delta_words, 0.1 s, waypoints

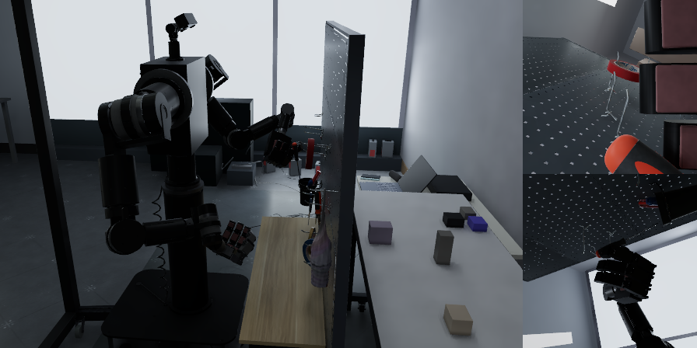R -56 835 1632, 87 29 40, -41 -3 91, 74, tips -29 90 162, -12 168 192, -16 191 168, -13 210 139. L 149 630 2035, 72 45 -53, 60 -1 80, 20, tips -19 -99 158, -31 -131 149, -41 -136 113, -40 -153 87. Camera 1075, 0 34 94, 100 0 0

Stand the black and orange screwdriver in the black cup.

R right 1 up 1 tipaway 0t500500499i500500500m500500500r500500500 L right 6 down 5 tipaway 0 close 1t499500501i500499501m500500500r500500500
